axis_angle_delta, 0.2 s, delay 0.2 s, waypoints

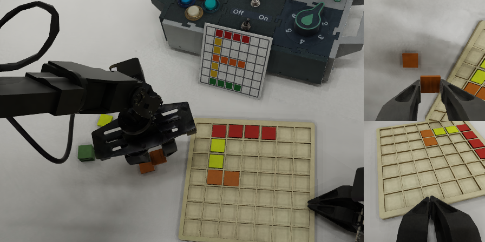R 190 -93 18, 23 81 -54, 96 -28 -1, 0. L 256 161 63, 1 -1 -100, 30 -95 1, 22. Camera 0 4 729, 42 16 -89, 7 -99 -14

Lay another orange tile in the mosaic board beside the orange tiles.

right position: 0.0 0.0 -0.2; rotation: -0.83 0.40 -0.39 1.0
left position: -1.5 -7.1 -1.0; rotation: 0.08 0.07 -0.99 8.7; gripper: 1.2
